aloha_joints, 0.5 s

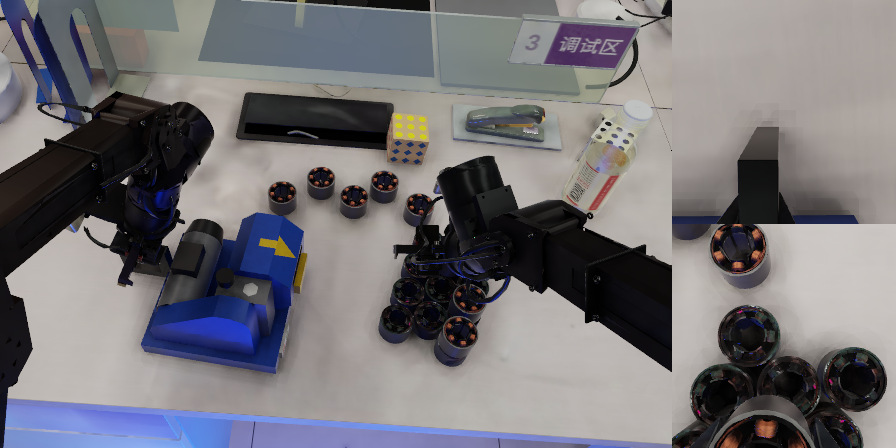R joints 20 98 67 -29 11 19, 400 -190 83, 49 -1 -87, -3 -100 -1, 43. L joints -20 127 110 -74 -19 -99, 421 213 60, 6 31 -95, 98 -19 0, 14. Camera 3 -2 715, 58 -5 -82, -3 -100 4
[-0.341, 2.222, 1.919, -1.284, -0.336, -1.726, 0.16, 0.342, 1.702, 1.165, -0.505, 0.197, 0.336, 0.49]

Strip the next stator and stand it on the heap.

[-0.353, 2.222, 1.914, -1.284, -0.279, -1.716, 0.00, 0.338, 1.733, 1.162, -0.574, 0.377, 0.697, 0.32]
